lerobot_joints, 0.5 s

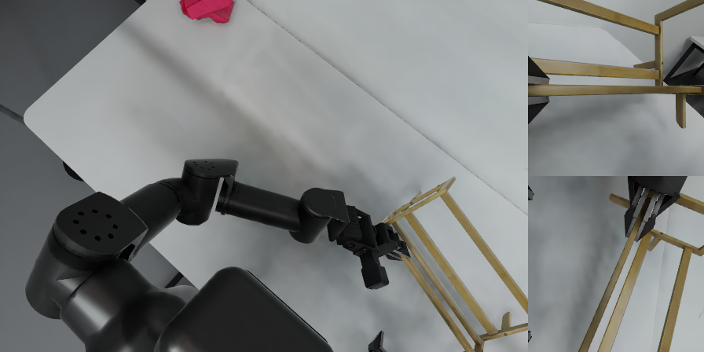R joints 55 -8 -24 -134 -9 24 30, 246 -330 144, 77 22 -60, 27 -96 -1, 107. L joints -34 9 -72 -78 -27 10 -24, 413 -214 126, 31 -78 -55, -69 21 -70, 11. Camera 174 48 1052, 17 15 -98, 66 -75 0
{"right_j1.pos": 55.2, "right_j2.pos": -8.3, "right_j3.pos": -24.3, "right_j4.pos": -134.0, "right_j5.pos": -8.7, "right_j6.pos": 24.2, "right_j7.pos": 29.8, "right_grip.pos": 100, "left_j1.pos": -33.7, "left_j2.pos": 8.6, "left_j3.pos": -71.9, "left_j4.pos": -77.9, "left_j5.pos": -27.1, "left_j6.pos": 10.0, "left_j7.pos": -23.8, "left_grip.pos": 11}

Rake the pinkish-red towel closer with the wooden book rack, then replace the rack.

{"right_j1.pos": 55.2, "right_j2.pos": -8.3, "right_j3.pos": -24.3, "right_j4.pos": -134.0, "right_j5.pos": -8.7, "right_j6.pos": 24.2, "right_j7.pos": 29.8, "right_grip.pos": 100, "left_j1.pos": -27.6, "left_j2.pos": 20.0, "left_j3.pos": -68.9, "left_j4.pos": -106.9, "left_j5.pos": -29.2, "left_j6.pos": 34.0, "left_j7.pos": -26.4, "left_grip.pos": 0}
